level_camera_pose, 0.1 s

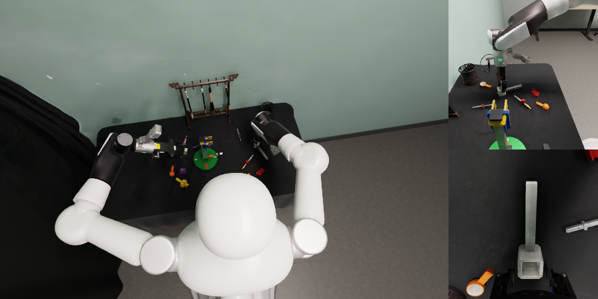R 166 1220 630, -4 100 7, -84 1 -54, 44. L -212 981 470, 86 49 12, 14 0 -99, 44. Camera 1267, -2 90 43, 100 2 0
R541805408496600507416501446044 L447745367586549512514500401044

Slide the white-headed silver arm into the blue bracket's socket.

R541808408496600507416500446045 L447745367586549512513500401045
